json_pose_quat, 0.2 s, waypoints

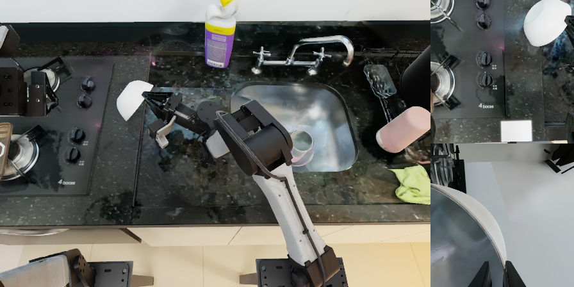R 442 134 263, 39 90 20, -6 -19 98, 12. L 277 295 474, 46 -1 -89, 0 -100 1, 98. Camera -5 -8 870, 45 -6 -89, -2 -100 5
{"right": {"position": [0.442, 0.134, 0.263], "rotation": [0.151, 0.136, 0.619, 0.759], "gripper": 0.012}, "left": {"position": [0.277, 0.295, 0.474], "rotation": [0.005, 0.971, 0.003, 0.239], "gripper": 0.098}}

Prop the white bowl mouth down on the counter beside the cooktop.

{"right": {"position": [0.438, 0.122, 0.263], "rotation": [0.151, 0.136, 0.626, 0.753], "gripper": 0.011}}
